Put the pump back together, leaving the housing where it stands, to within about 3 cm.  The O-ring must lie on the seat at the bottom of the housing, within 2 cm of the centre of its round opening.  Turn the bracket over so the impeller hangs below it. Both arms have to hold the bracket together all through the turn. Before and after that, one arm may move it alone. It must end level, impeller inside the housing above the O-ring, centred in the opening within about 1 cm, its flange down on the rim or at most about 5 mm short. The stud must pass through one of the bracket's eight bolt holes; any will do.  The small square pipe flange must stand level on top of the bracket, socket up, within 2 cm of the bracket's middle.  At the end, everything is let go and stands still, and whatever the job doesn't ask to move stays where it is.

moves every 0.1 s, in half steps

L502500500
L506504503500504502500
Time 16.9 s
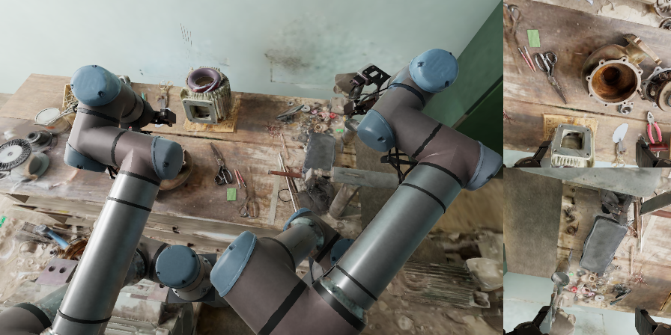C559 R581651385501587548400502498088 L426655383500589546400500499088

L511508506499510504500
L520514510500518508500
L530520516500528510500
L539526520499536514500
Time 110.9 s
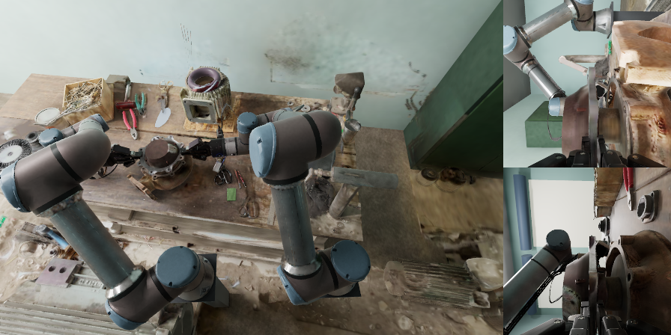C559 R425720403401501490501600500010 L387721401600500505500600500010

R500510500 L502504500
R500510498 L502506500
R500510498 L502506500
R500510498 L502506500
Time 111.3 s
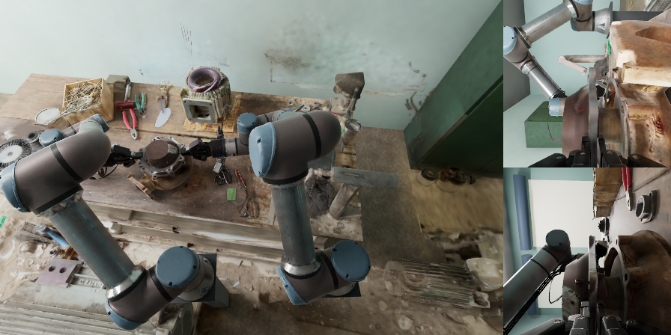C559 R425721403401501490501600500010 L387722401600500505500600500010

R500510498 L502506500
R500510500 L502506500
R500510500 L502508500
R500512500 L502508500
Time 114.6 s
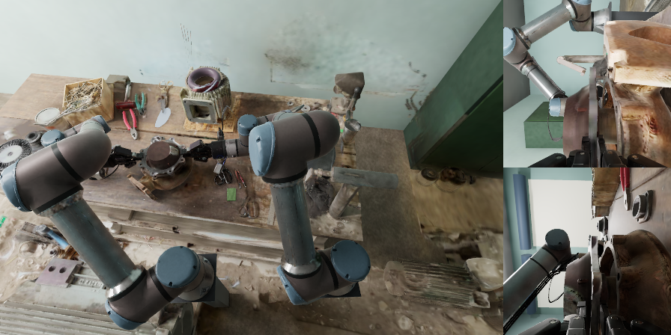C559 R425723403401501490501600501017 L388723401600500504500600500014

L500500500500500500508
hold
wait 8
R508498502 L490500500
R516498503 L482500500
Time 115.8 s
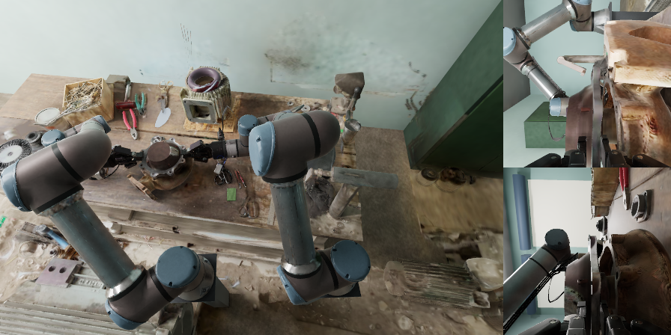C559 R425723403401501490501600500017 L388724401600500504500600500018

R524498505 L474500499
R529496506 L468500498
R528496503 L470500498
R526500501 L472498499
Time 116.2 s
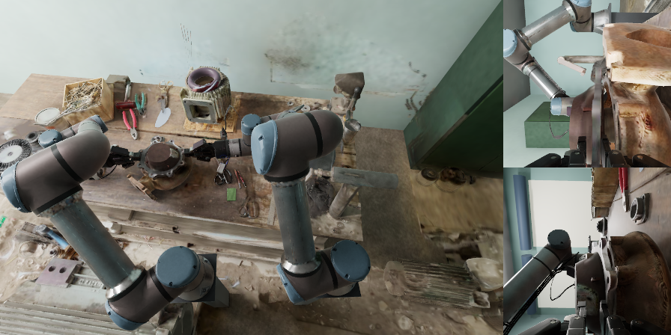C559 R428723403401501490501600501017 L385724401600500504500600500018

R500500500 L500500500
R500500500 L500500500
R496500499 L508508500
R496500499 L518510501
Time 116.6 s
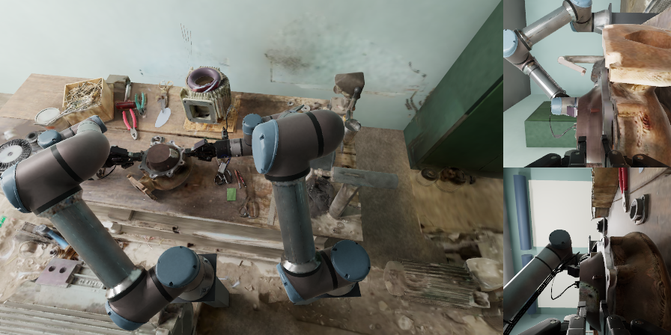C559 R429723404401501490501600501017 L385724401600500504500600500018

L518508501
L516506501
L510504500
L506504501
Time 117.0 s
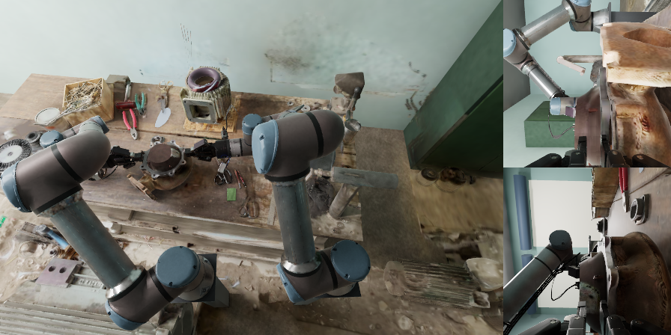C559 R429723403401501490501600501017 L386724401600500505500600500017

L506504501
L504504501
L504504501
R504502501 L498504502
R506502501 L490504500
R508502502 L486504499
R510500502 L482504500
R510500500 L478502500
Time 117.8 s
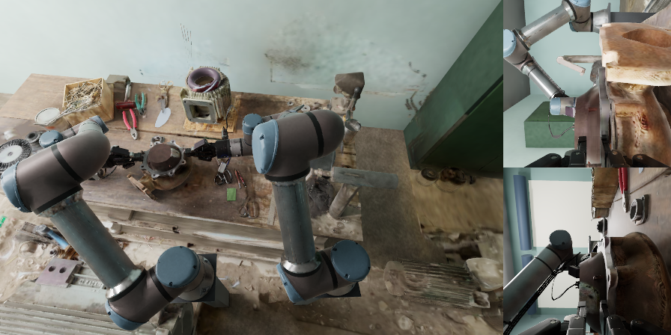C559 R429723404400501490501600500017 L385725401600500504500600500017

R510500500 L478502498
R510500500 L478502498
R510498500 L480502498
R508498500 L482502499
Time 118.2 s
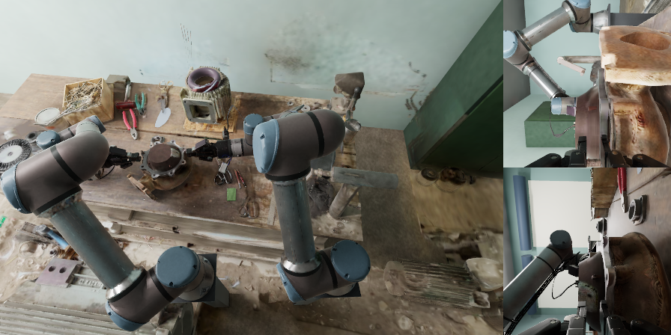C559 R430723404400501490501600500017 L382725401600500504500600500017

R508496500 L484500499
R508494500 L486500499
R506494501 L486500499
R506494501 L488500498
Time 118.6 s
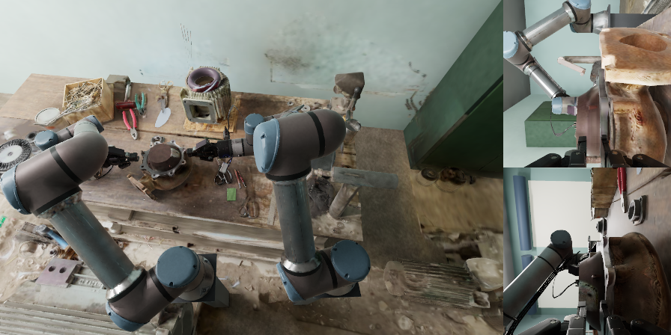C559 R431723404400501490501600500017 L381724401600500504500600500017

R506494501 L488500498
R506494499 L490500498
R506494499 L490500498
R506494499 L490502498
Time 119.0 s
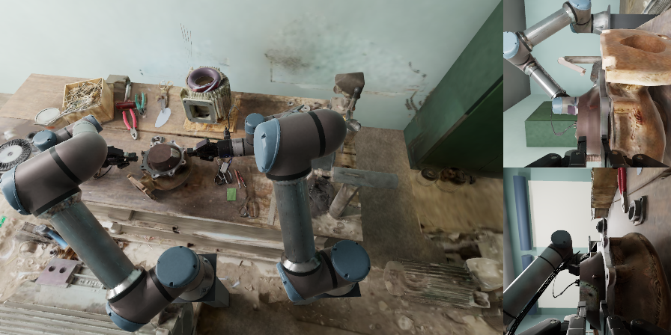C559 R432723404400501490501600500017 L380724401600500504500600500017

R506496499 L490502498
R504496501 L490502498
R504496501 L490500500
R504496501 L490500500
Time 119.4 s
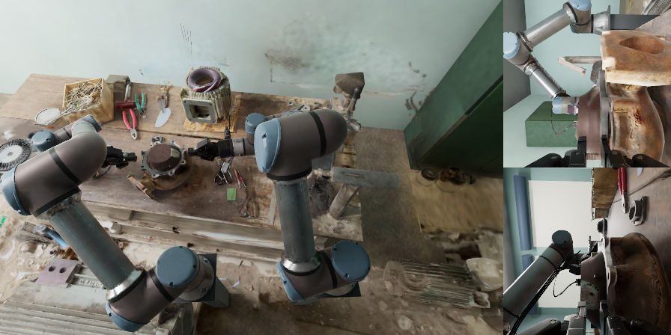C559 R432722404401501490501600500017 L379724401600500504500600500017

R504496501 L490500500
L490500498
L492502498
L494502499
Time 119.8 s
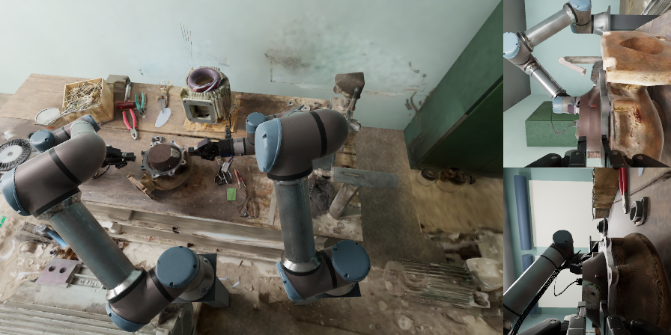C559 R433722404401501490501600501017 L378724401600500504500600500017

L496502499
L498502500
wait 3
R510492500 L489494506511512506500
R520480502 L477484512522522512500
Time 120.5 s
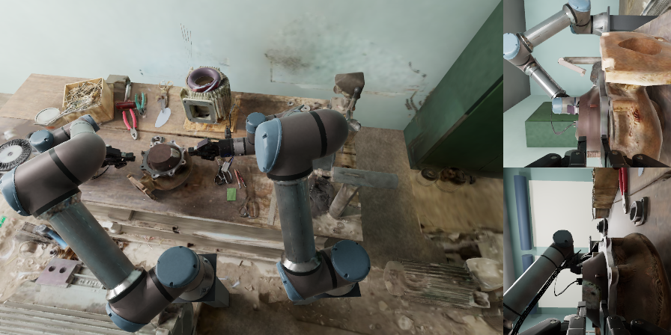C559 R433722404401501490501600500017 L377724401600501503499600501017

R530472502 L470476519531532518500
R536464503 L469472524536538523500
R530470502 L472474529540542526500
R520478502 L477480532542544526500
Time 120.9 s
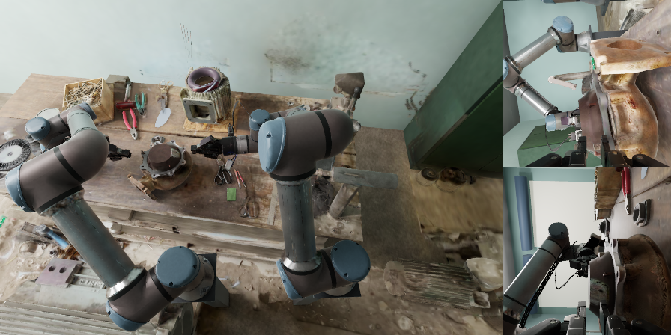C559 R436718404401501490501600500017 L373721403599510489492598516017

R512488500 L485486536542544526505
R506494501 L491492537544544527505
R504496501 L499496538544544527507
L502500541544546527507
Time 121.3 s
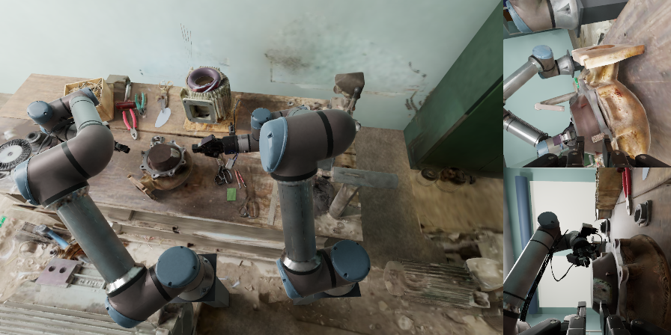C559 R437717404401501490501600500017 L372720407594524474486592536022

L504500542544546527506
L506498544544546527505
L506496544544546527507
L508498544544544527506
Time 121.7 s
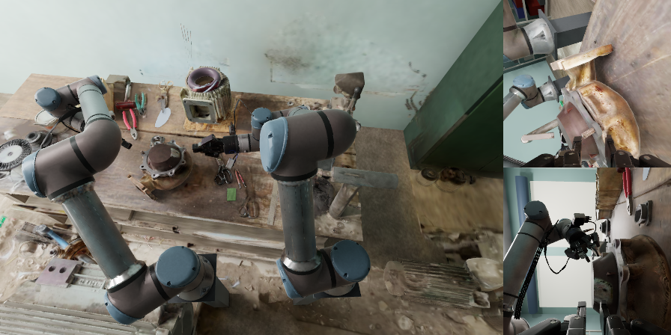C559 R438717404401501490501600500017 L372721412584540463485583554028

L508498544544544527506
L508500544544544527505
L510502543544546527506
L512504543544546527506
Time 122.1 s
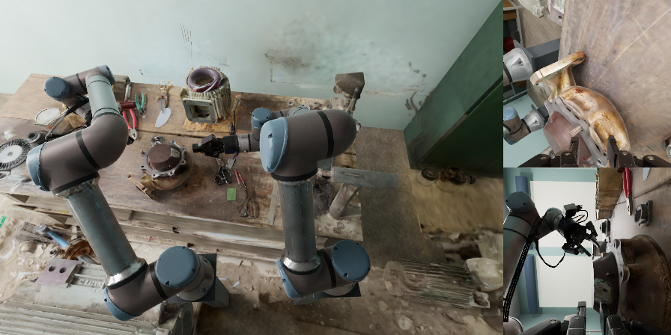C559 R438717404401501490501600501017 L373721418571556457488569571033

L512506541544546527506
L515506540546546527506
L517508540546544527507
L519510540544544527507
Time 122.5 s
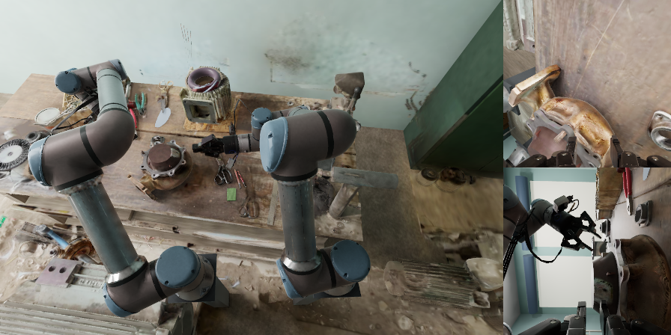C559 R438717404401501490501600501017 L374723422556571457496554584039

L521512539544544527509
L523514539542542526509
L521512530533534521505
L521514529533534521511
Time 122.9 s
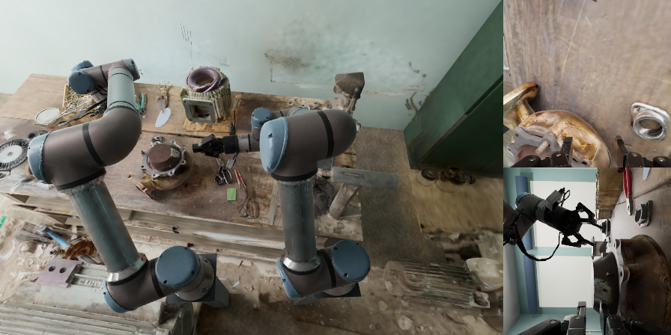C559 R438717404401501490501600501017 L376725427540583462506539592048

L523516529533534521506
L520514524527528517506
L524516525529530518511
L524518523529530518506
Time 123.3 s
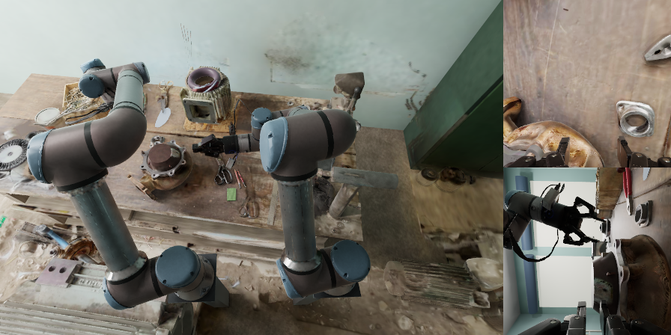C559 R438717404401501490501600501017 L378727430529590468515528595054

L524516521527528517506
L524516521528528516511
L523516519526526515506
L523516519524526515505
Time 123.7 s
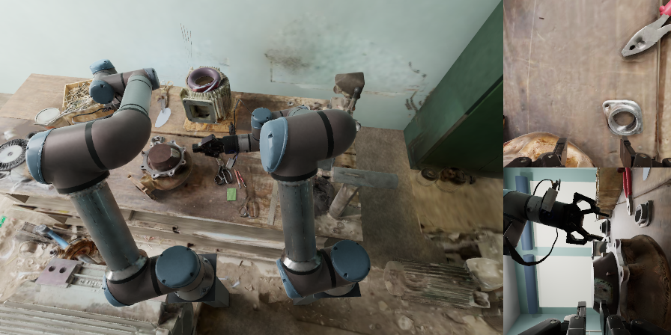C559 R438717404401501490501600501017 L381730433520595476525519595062

L521514516522522512505
L520512514520520512506
L518512514518520512505
L518510512518518512505
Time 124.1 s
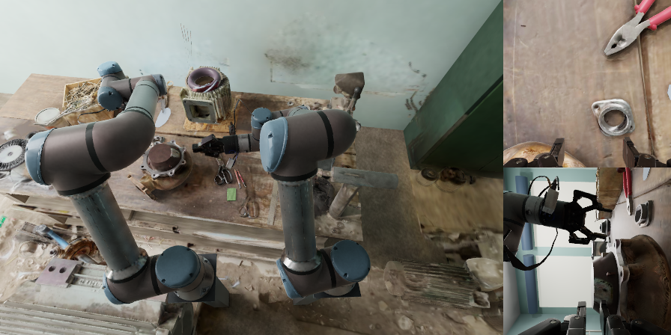C559 R438717404401501490501600501017 L383732435513598483532512594067

L516508511517516509505
L515508509515514509500
L515506509513514507500
L511504506511512506500
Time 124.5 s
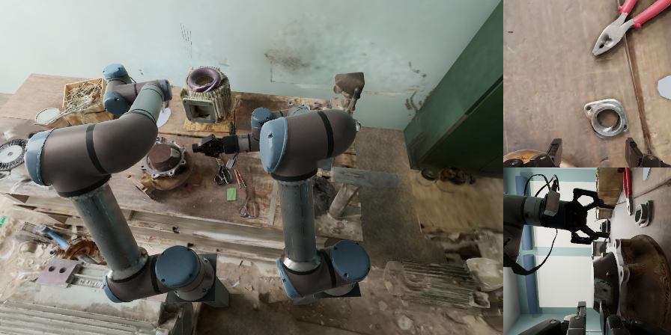C559 R438717404401501490501600501017 L385733436508599488538508592070

L511504506509510506506
L511504506509510506506
L509504506509508506506
L509502506507508505506
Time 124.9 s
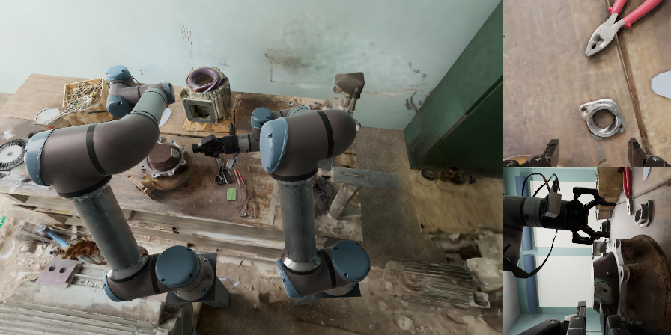C559 R438717404401501490501600501017 L385734437505600492541505591075

L509502504507508503500
L509502504507508503500
L509502504507506503500
L507502503507506503500
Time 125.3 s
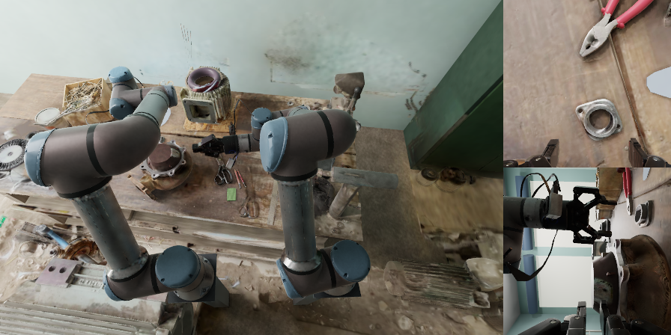C559 R438717404401501490501600501017 L386735438503600494544503590076

L507500503506506503500
L507500503506506503500
L507500503506506503500
L507502503506506503500
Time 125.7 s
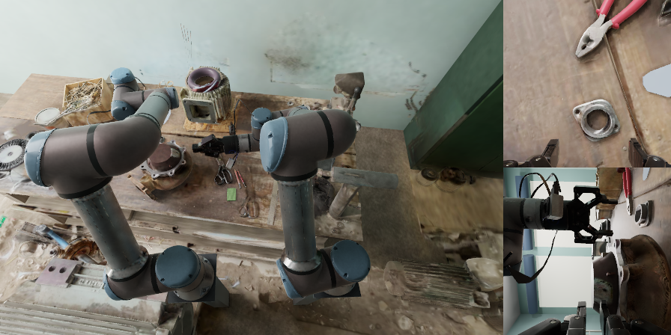C559 R438717404401501490501600501017 L387735438502600497546502589076

L507502503506506503500
L507502503506506503500
L507500503506506503500
L506498501
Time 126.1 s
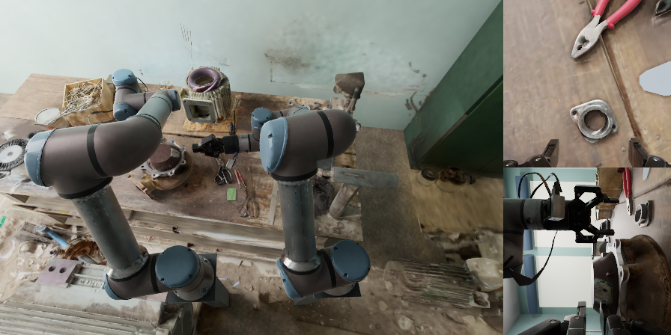C559 R438717404401501490501600501017 L387736439501600499548501588076

L506498501
L504496499
L504496499
L502496498
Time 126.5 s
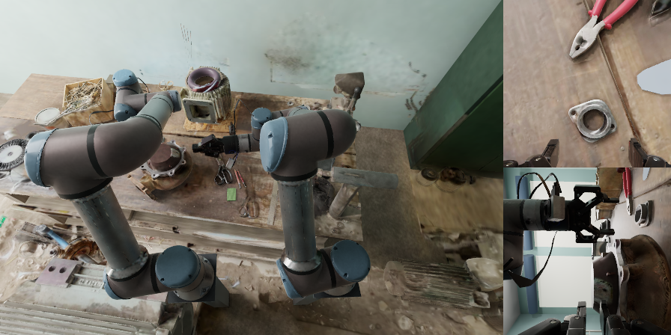C559 R438717404401501490501600501017 L388736439500600500549500587076

hold
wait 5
L497512504
L495524507
L492534509
